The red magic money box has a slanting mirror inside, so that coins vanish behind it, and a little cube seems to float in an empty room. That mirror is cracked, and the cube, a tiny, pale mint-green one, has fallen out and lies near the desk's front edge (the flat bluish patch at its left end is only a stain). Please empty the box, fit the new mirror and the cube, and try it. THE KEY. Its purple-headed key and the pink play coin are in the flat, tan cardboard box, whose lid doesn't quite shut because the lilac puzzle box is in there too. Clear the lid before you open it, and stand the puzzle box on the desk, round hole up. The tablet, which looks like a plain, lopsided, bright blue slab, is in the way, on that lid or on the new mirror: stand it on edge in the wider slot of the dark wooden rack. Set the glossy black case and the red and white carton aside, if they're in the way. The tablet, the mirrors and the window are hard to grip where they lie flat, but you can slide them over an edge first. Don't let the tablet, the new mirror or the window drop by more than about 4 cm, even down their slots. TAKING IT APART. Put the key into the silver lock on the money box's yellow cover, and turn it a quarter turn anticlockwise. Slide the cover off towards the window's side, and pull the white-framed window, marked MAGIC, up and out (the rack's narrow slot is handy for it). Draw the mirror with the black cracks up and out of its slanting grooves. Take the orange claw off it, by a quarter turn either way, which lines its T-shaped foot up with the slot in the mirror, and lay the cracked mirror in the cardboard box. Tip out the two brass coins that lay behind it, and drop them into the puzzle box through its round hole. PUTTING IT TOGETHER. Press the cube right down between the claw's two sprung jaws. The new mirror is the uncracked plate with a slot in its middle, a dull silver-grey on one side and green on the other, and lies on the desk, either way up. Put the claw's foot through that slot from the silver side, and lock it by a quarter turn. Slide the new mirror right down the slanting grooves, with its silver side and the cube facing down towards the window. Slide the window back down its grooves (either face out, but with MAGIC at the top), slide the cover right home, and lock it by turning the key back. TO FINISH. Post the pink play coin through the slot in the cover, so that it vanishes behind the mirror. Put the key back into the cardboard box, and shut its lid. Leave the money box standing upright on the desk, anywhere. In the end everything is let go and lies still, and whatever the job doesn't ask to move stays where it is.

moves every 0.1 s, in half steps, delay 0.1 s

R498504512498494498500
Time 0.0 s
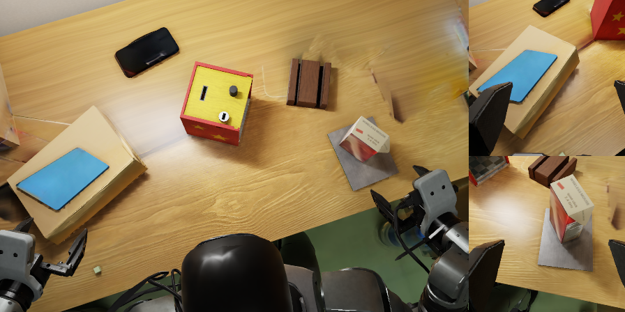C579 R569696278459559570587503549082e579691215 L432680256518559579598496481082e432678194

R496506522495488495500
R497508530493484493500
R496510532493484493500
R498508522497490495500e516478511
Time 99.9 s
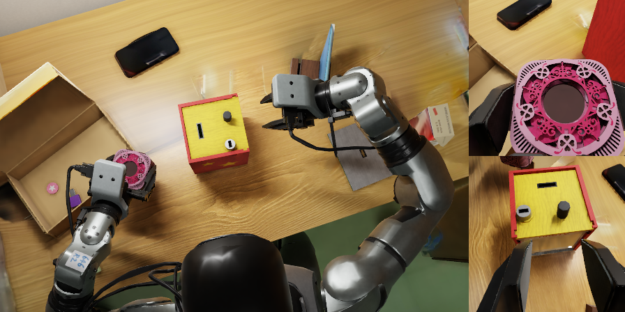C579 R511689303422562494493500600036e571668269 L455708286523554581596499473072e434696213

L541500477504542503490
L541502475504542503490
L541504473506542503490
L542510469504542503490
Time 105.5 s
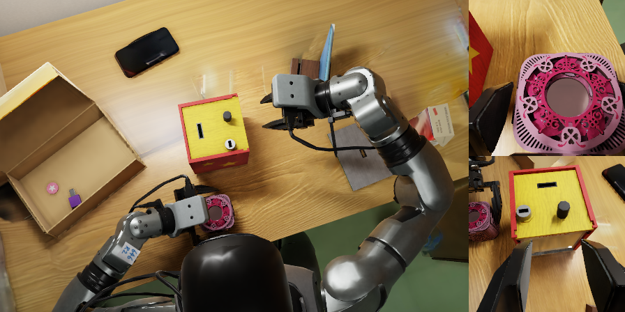C579 R511689303422562494493500600036e571668269 L495727265583553520524500403080e433695216

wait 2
L481468495
L463436489
L450436505489488504500
L448452529481478507500
L442472540474470512493
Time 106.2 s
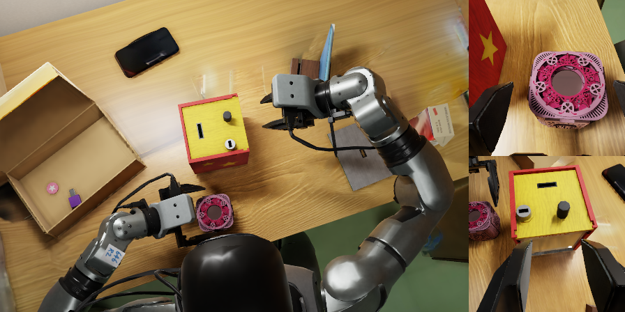C579 R511689303422562494493500600036e571668269 L488719265580556522528499404080e429689215

L438478540471466513493
L435484535471464513493
L435484533471462513500
L434486531473462514494
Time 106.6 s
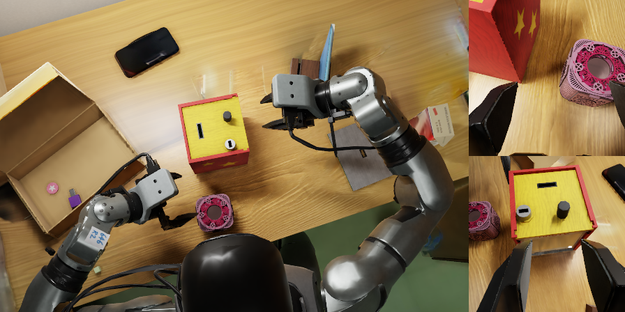C579 R511689303422562494493500600036e571668269 L478715272570566527545488412072e427683220

L432486529473460514495
L431488522473460514494
L431490520476460512500
L430494514476460512494
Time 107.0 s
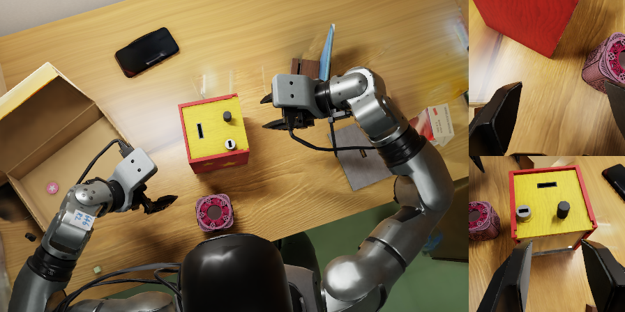C579 R511689303422562494493500600036e571668269 L467712277558575531565481426065e426679225

L429498510476458512500
L430498508477458514494
L430500506478458512500
L429504502478458512495e499470506
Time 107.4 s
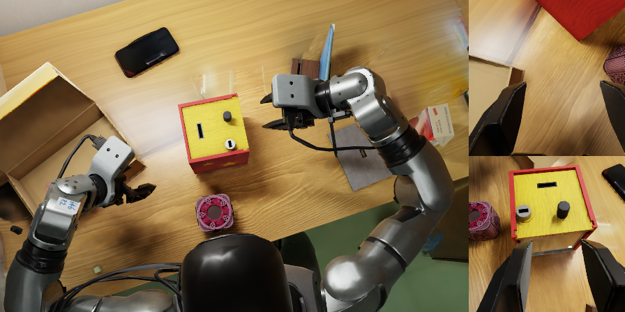C579 R511689303422562494493500600036e571668269 L456711280544584532581478445057e426676228

L429508500478456512500e497470504
L430510496480458511494
L434512492478458508500
L429512489479458513494
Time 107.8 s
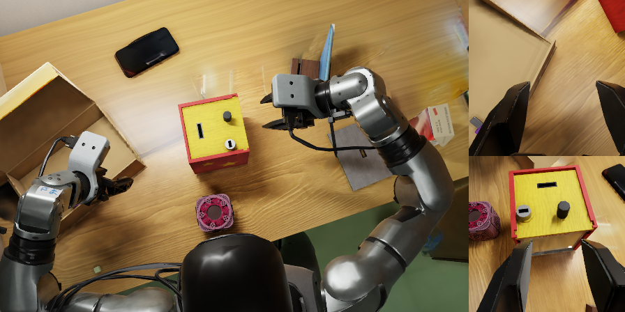C579 R511689303422562494493500600036e571668269 L443713280528591530594480472050e426672230

L431512490480458511500
L433514486478458510495
L436514484478458510500
L439518477476458510495
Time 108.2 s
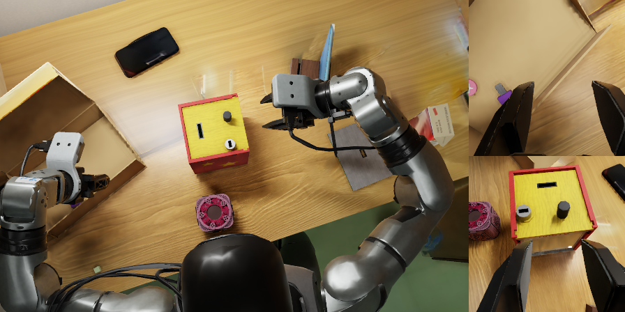C579 R511689303422562494493500600036e571668269 L433715279516595525599485494044e426671232

L442522473474460510500
L446518472474460508495
L446518470474460510500
L455520466472460509495
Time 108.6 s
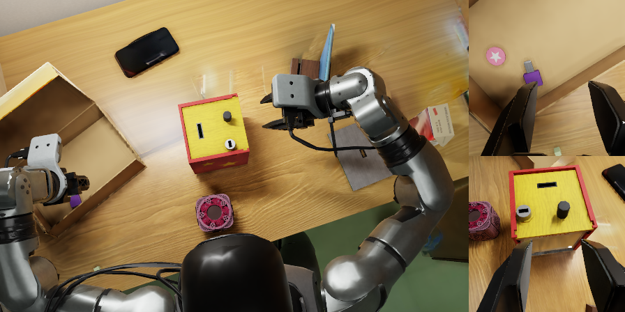C579 R511689303422562494493500600036e571668269 L422718275504599513598493521038e427667235

L464520465472462509500
L476514473481474505500
L488518486490486500500
L493520495498494500500
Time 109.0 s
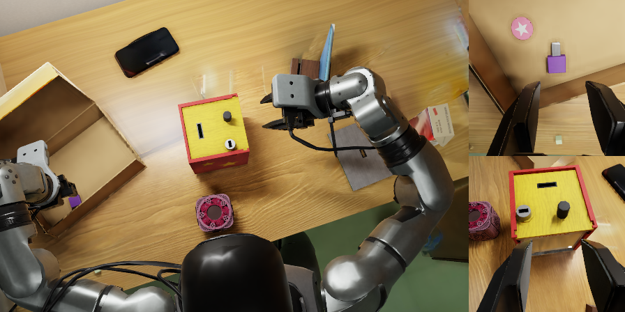C579 R511689303422562494493500600036e571668269 L418721271499600500593500536034e428666238

L492522499
L492512499
L491508503
L495508503
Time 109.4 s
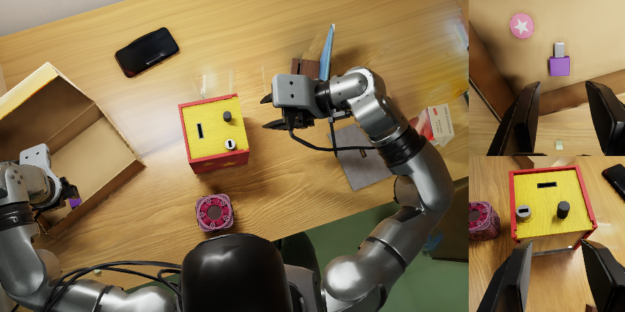C579 R511689303422562494493500600036e571668269 L418725271500600500593500536034e428668238

L492510501
L494510501
L494510501
L496510501
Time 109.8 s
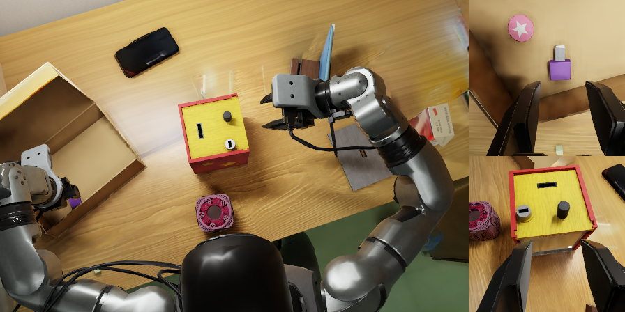C579 R511689303422562494493500600036e571668269 L418727271500600500593500537034e428668238

L496506501
L496502501
L494498499
L494498499
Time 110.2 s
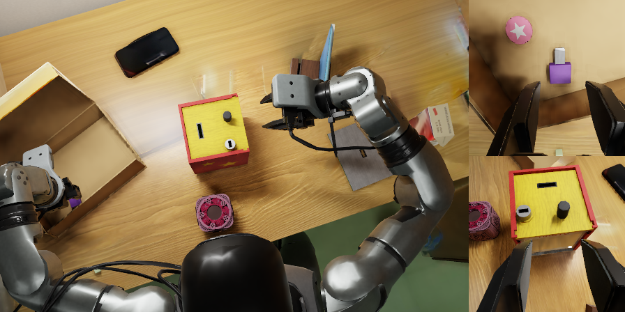C579 R511689303422562494493500600036e571668269 L418728271500600500593500537034e428669238

L494498499
L492498499
L494498499
L494498499
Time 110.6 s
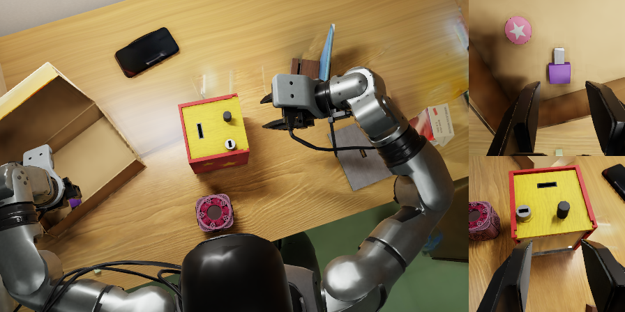C579 R511689303422562494493500600036e571668269 L418728271500600500593500536034e428669238

L494498499
L496498499
L496498499
L494498499
L496498499
L496498499
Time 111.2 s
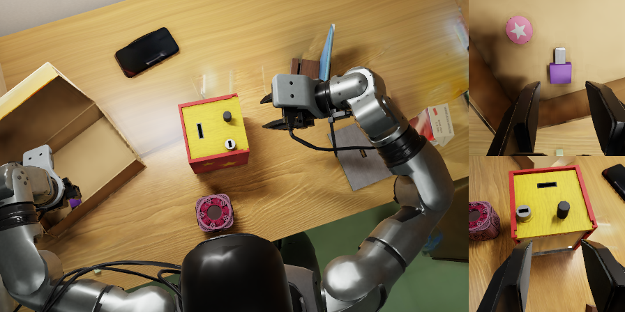C579 R511689303422562494493500600036e571668269 L418728271500600500593500536034e428669238

L494498499
L496496501
L494496501
L494496501
L496498501
L494496501
L494496501
L494496501
L496496501
L496496501
L496496501
L496496501
L496496501
L496500501500496502500
L496506501500494502500
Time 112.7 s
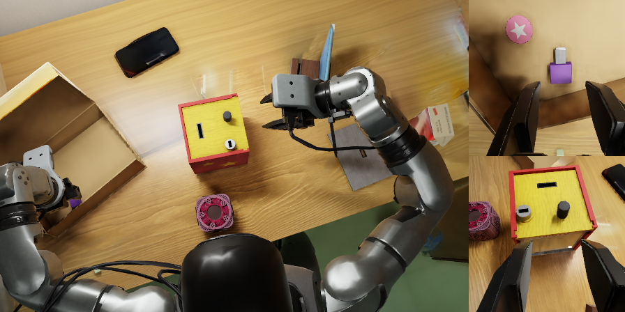C579 R511689303422562494493500600036e571668269 L418728271499600500593501536034e428669238

L498510502502494500500
L498512502502494500500
L499510504502494500500
L497508504502494500500
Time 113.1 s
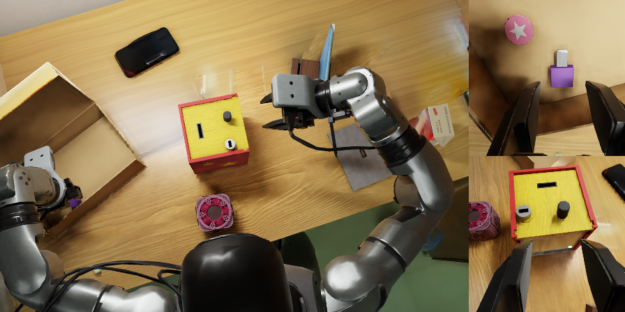C579 R511689303422562494493500600036e571668269 L418730271499600500592501539034e428670238

L500510502500494500500
L498512502500492500500
L498512502500492500500
L496512499502494500500
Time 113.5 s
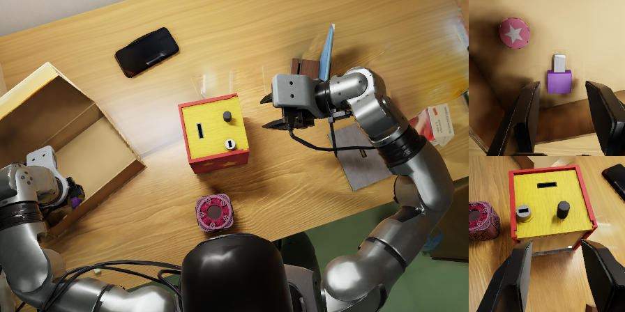C579 R511689303422562494493500600036e571668269 L418732271499600500591501541034e428671238

L498512502502494500500
L498510502502494500500
L496506501
L496508501
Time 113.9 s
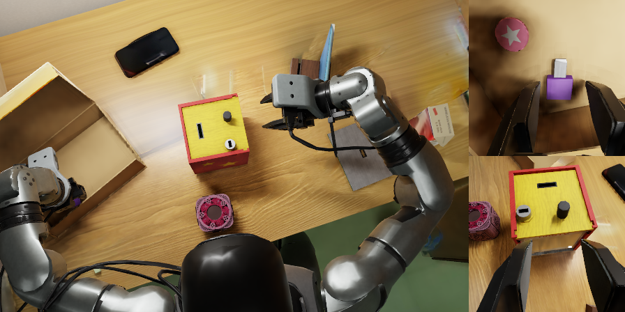C579 R511689303422562494493500600036e571668269 L418734271499600500590501543034e428672238

L498508502
L496508499
L494510499e502516500
L494512499e504518503
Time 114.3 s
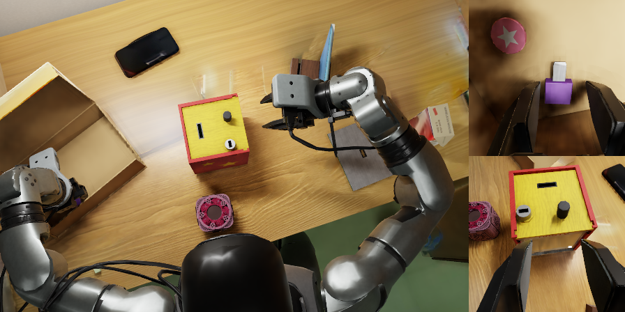C579 R511689303422562494493500600036e571668269 L418736271499600500590501543034e428673238

L500500500500500500500
hold
L502500500
hold
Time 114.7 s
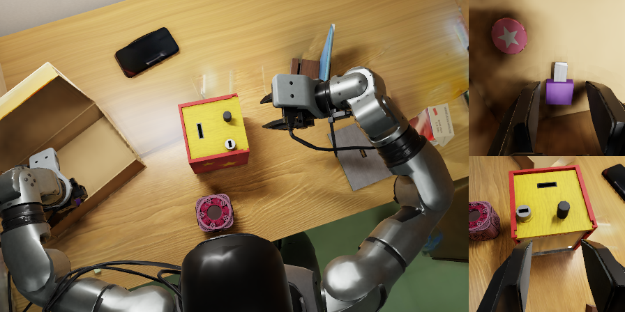C579 R511689303422562494493500600036e571668269 L418736271499600500590501543034e428675238

hold
L500498498
hold
L500498498500498498465
L498498500500498498465
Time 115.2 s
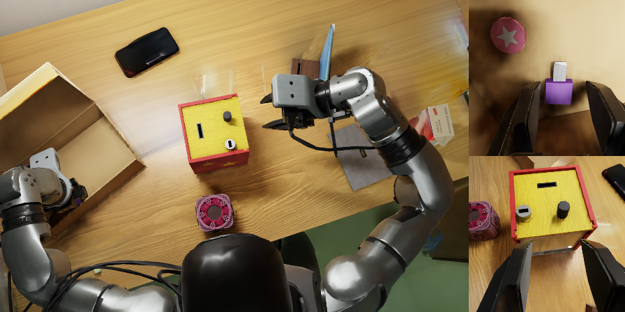C579 R511689303422562494493500600036e571668269 L418736271499600500590501543021e428675238

L498498500500498500479
L498498500500500500479
L498498500500500500479
L498492500
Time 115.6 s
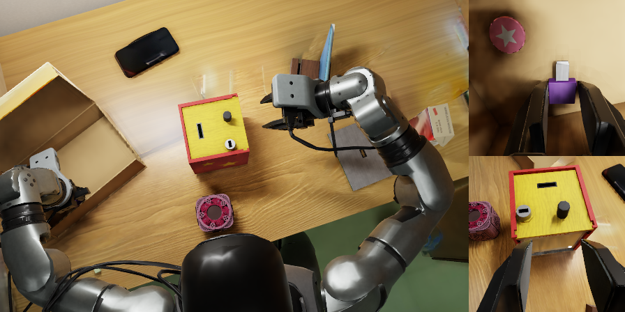C579 R511689303422562494493500600036e571668269 L419736271500600500590500543021e428675238

L498484502
L499486508502510500490
L499490516502520500490
L494494521501532504490
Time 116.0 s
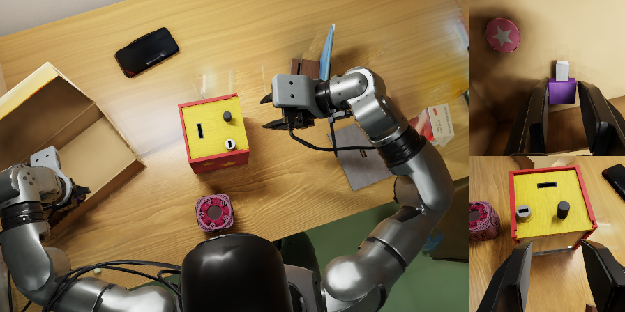C579 R511689303422562494493500600036e571668269 L420734272501600501592499540021e429674239

L494498521499540506490
L490500521497542506490
L490500523497544506490
L490500523497544508490
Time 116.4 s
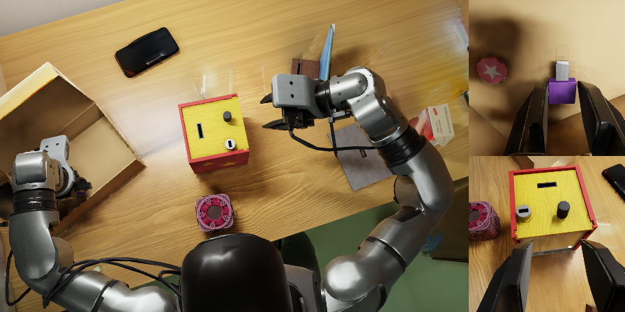C579 R511689303422562494493500600036e571668269 L421734278502600502599498514021e431672244

L488502522499544508490
L492500525499544506490
L491498527499544506490
L491498527499544506490
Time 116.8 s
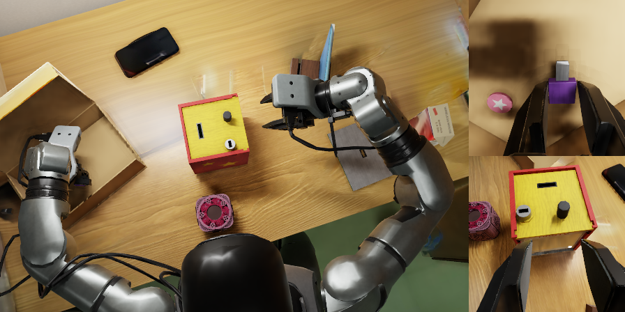C579 R511689303422562494493500600036e571668269 L422734283502600501599499487021e433671248

L489498527501542506490
L491496529501542506490
L492494531501542504490
L490492533501544504490
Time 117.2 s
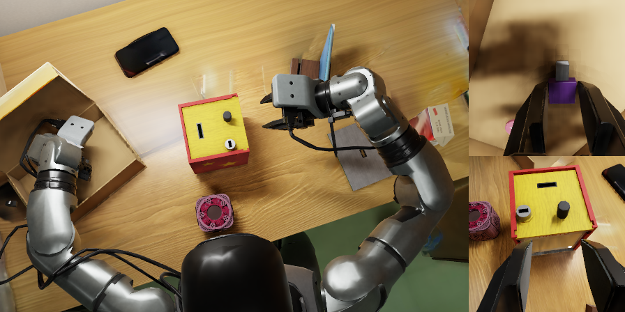C579 R511689303422562494493500600036e571668269 L422735288501600500592499462021e435671251

L488492530501542506490
L488492522503528507490
L487492514503516507490
L490492510501512504490
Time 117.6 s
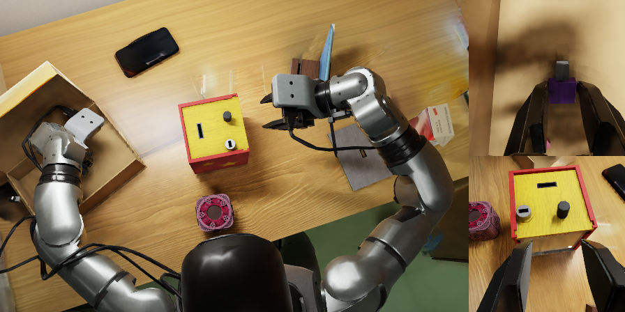C579 R511689303422562494493500600036e571668269 L423735291501600501584500445021e436672253

L488500508501508504490
L490504508501504504490
L489504504
L489500502
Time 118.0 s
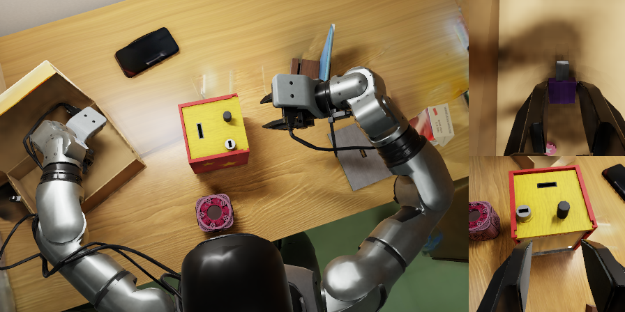C579 R511689303422562494493500600036e571668269 L423736292501600501581499441021e437672253

L488498500
L488498500501500504515
L490498500501500504515
L490498500501500504512
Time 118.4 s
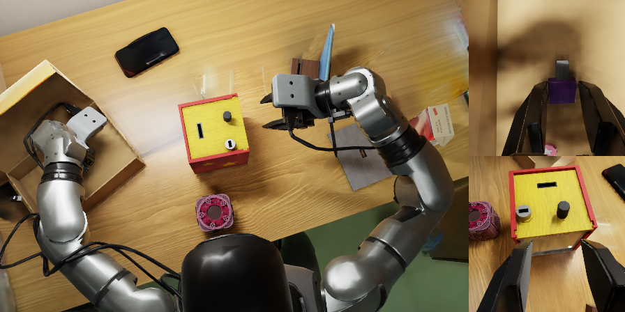C579 R511689303422562494493500600036e571668269 L423736292502600501581499441027e437672254

L488498500
L488498500
L488498500
L488498500
L486492498511498496500
L483488493523498486500
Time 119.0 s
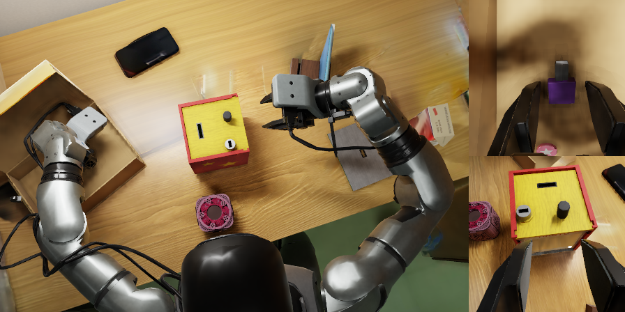C579 R511689303422562494493500600036e571668269 L422736292501600502581500441034e436672252

L494490497532500477500
L506492509537502476500
L509490516537502476500
L507488518537502476500
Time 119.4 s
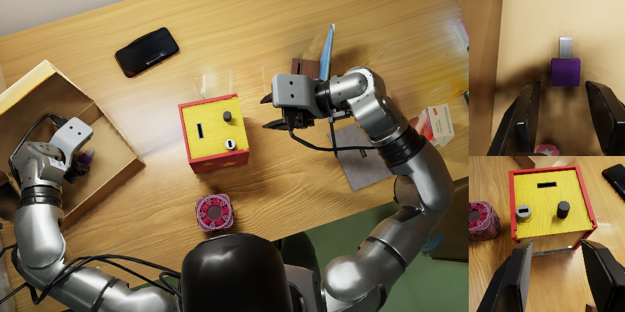C579 R511689303422562494493500600036e571668269 L420735290512598517582500442034e430671244

L505488515537502476500
L503488515539502474500
L503488515539500474500
L501488514539500476500
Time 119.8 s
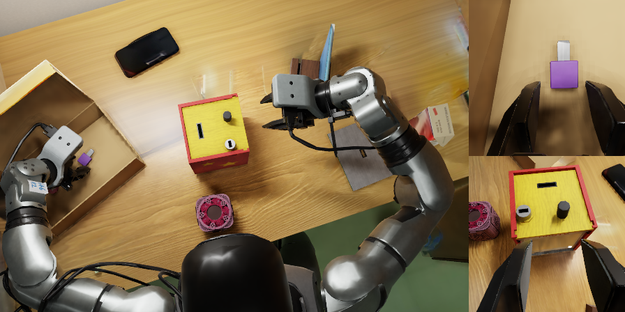C579 R511689303422562494493500600036e571668269 L421735290528588538581499442034e428674237

L501488514537500476500
L498488512537500476500
L496488511537498476500
L494488509539498476500
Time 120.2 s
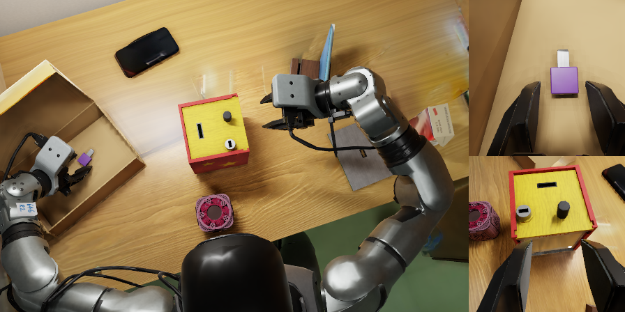C579 R511689303422562494493500600036e571668269 L422735292541573555581499441034e428678234

L493488507525498486500
L489488504513498496500
L489492502
L489494502
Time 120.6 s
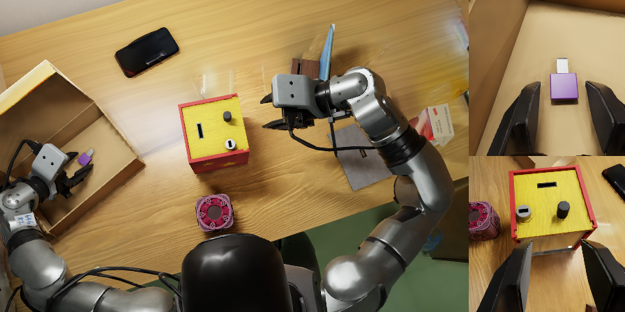C579 R511689303422562494493500600036e571668269 L422734292546564561581499441034e429683234

L490494500
L491492503
L492492501
L490494500
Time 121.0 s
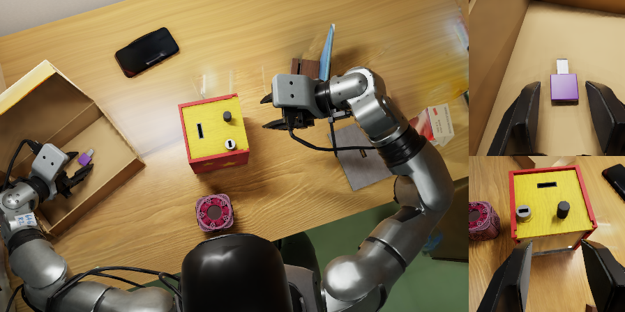C579 R511689303422562494493500600036e571668269 L422734292546564561580499441034e429683235

L490494500
L490494500
L492494501
L492494501
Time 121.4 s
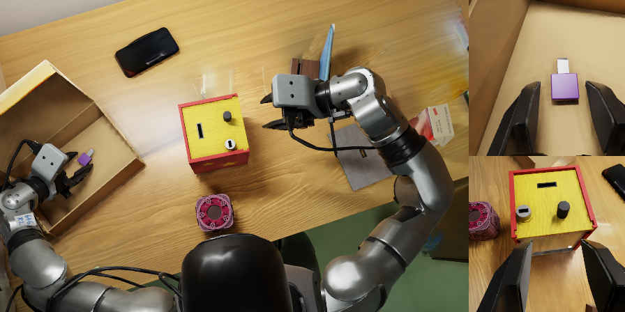C579 R511689303422562494493500600036e571668269 L423734292546564561580499440034e429683234

L488494500
L486494500
L488494500
L490494500
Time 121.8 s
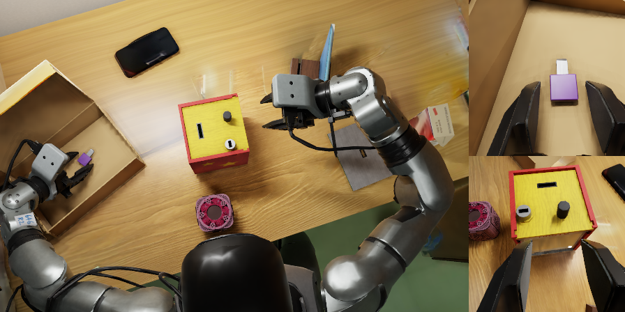C579 R511689303422562494493500600036e571668269 L422734292546564561580499441034e429683234

L492494501
L492494501
L488494500
L486494500
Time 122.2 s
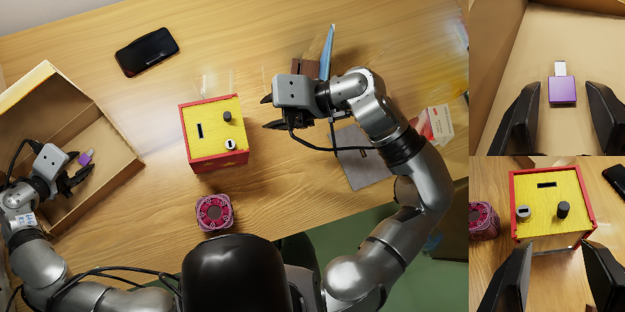C579 R511689303422562494493500600036e571668269 L423734292546564561580499440034e429683234

L488494500
L490494500
L492494501
L492494501
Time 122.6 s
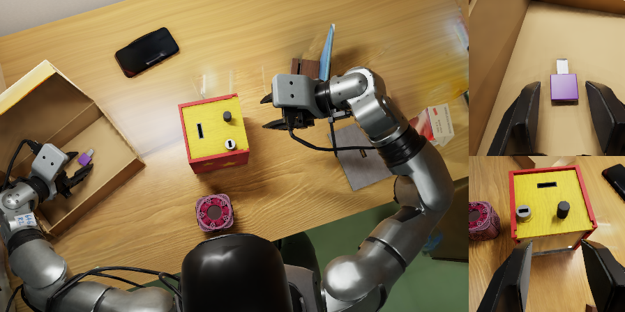C579 R511689303422562494493500600036e571668269 L422734292546564561580499440034e429683234

L490494500
L488494500
L488494500
L490494500
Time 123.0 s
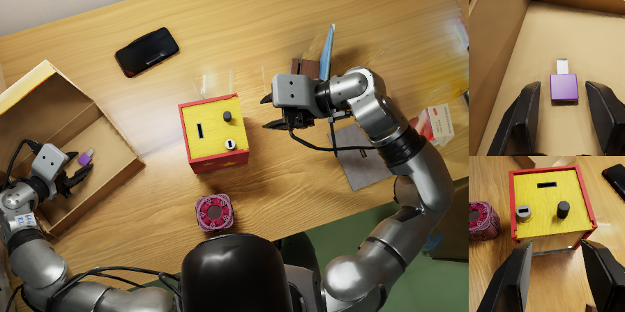C579 R511689303422562494493500600036e571668269 L422734292546564561580499441034e429683234

L492494501
L492494501
L490494500
L490494500
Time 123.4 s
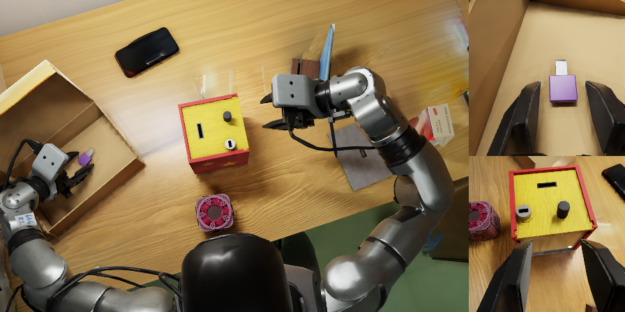C579 R511689303422562494493500600036e571668269 L423734292546564561580499440034e429683234

L488494500
L490494500
L490494500
L490494500
L490494500
L490494500
L490494500
L492494501
L492494501
L488494500
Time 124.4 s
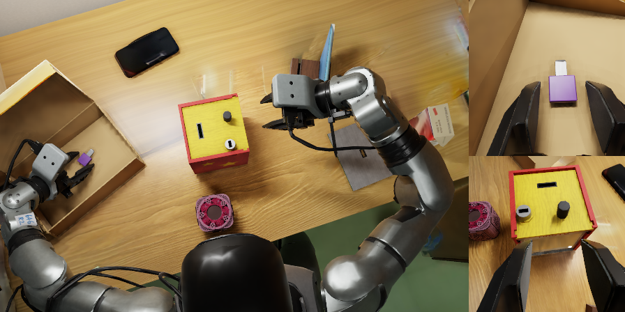C579 R511689303422562494493500600036e571668269 L423734292547564561580499440034e429683234

L486494500
L488494500
L490494500
L490494500
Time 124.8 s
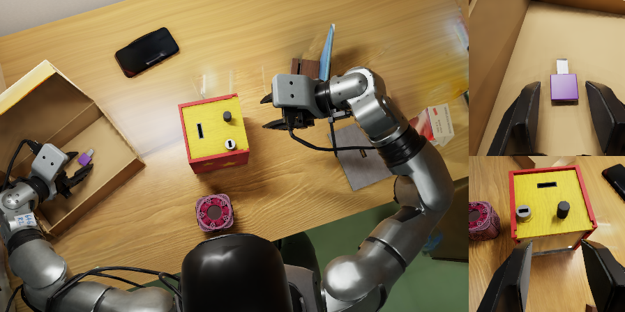C579 R511689303422562494493500600036e571668269 L423734292546564561580499440034e429683234

L490494500
L490494500
L490494500
L490494500
L488494500
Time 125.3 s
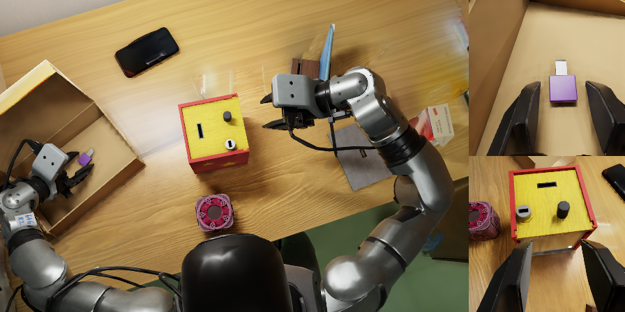C579 R511689303422562494493500600036e571668269 L423734292546564561580499440034e429683234

L488494500
L490494500
L492494501
L491498503
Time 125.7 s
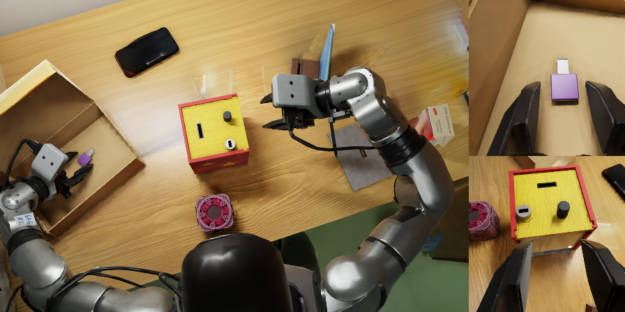C579 R511689303422562494493500600036e571668269 L422734292546564561580499440034e429683234

L492502501502496500500
L488504500502494502500
L492504501502494502500
L494508501502494502500
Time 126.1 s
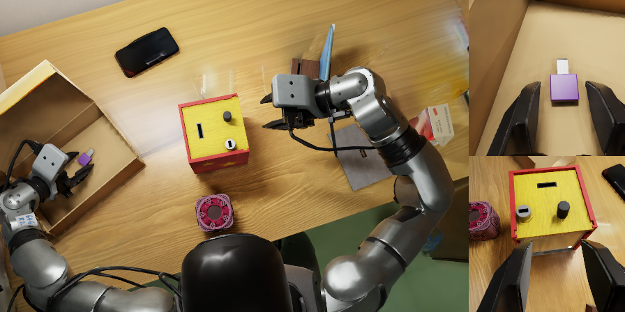C579 R511689303422562494493500600036e571668269 L422735293546564562581500441034e429684235

L494510499
L500500500500500500500
hold
hold
